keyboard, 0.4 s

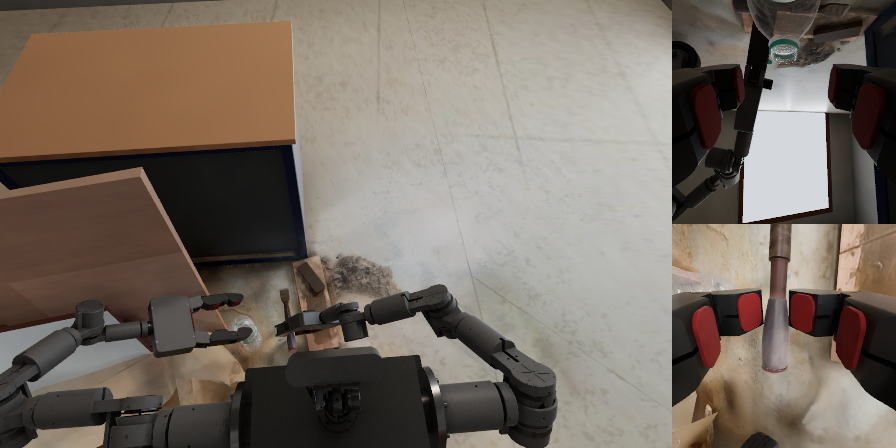R -183 1542 474, -47 88 11, 87 44 21, 7. L -330 1318 457, 81 51 30, -32 -5 94, 106. Camera 1619, -1 85 53, 100 1 0

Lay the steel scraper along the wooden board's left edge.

R> f25 w5 x7
